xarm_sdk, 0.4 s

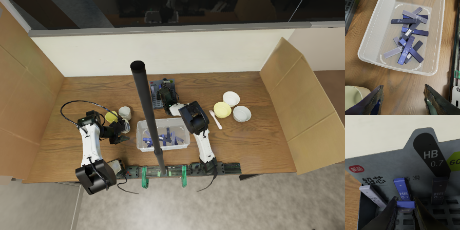R 533 5 107, 91 21 -36, 14 -97 -22, 18. L 173 196 181, 18 -64 -74, -96 -28 1, 50. Camera -166 -43 1007, 48 -2 -88, -4 -100 0
right.set_servo_cartesian([532.7, 4.7, 106.7, -148.4, -65.3, -21.0])
right.set_gripper_position(164)
left.set_servo_cartesian([173.0, 196.0, 180.5, 179.5, -41.8, -73.4])
left.set_gripper_position(453)

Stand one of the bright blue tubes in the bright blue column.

right.set_servo_cartesian([526.3, 1.7, 108.2, -151.2, -65.8, -19.0])
right.set_gripper_position(38)
left.set_gripper_position(462)
